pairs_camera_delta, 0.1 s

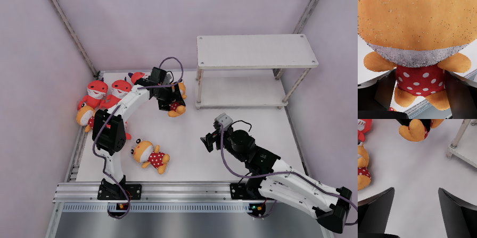R 132 59 841, -57 -49 66, 79 -54 29, 77. L -10 -68 992, 55 15 82, 82 -28 -50, 78. Camera 958, -3 -50 -86

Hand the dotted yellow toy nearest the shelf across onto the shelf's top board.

R: position x=-25 y=-59 z=-41 rotation rx=+15.8 ry=+1.3 rz=+2.1 grip=-1 | L: position x=+3 y=-27 z=-77 rotation rx=+1.9 ry=-2.1 rz=-12.0 grip=-40
